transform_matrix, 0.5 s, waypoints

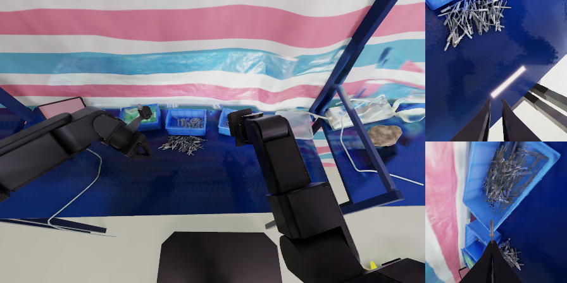R 578 -35 98, 57 28 -77, -75 -22 -63, 0. L 459 222 124, -5 -41 -91, -52 -77 38, 14. Base. Camera 216 24 623, 50 1 -87, 1 -100 -1
right matrix: 0.342 -0.749 0.568 0.578 -0.936 -0.216 0.278 -0.035 -0.085 -0.627 -0.775 0.098; gripper: 0.000
left matrix: 0.853 -0.519 -0.055 0.459 -0.492 -0.766 -0.414 0.222 0.172 0.380 -0.909 0.124; gripper: 0.014
base: 0.000 0.000 0.000

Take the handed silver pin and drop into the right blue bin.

right matrix: 0.058 -0.887 0.459 0.646 -0.989 0.010 0.145 -0.058 -0.133 -0.462 -0.877 0.060
left matrix: 0.856 -0.514 -0.058 0.459 -0.490 -0.768 -0.412 0.222 0.167 0.381 -0.909 0.124
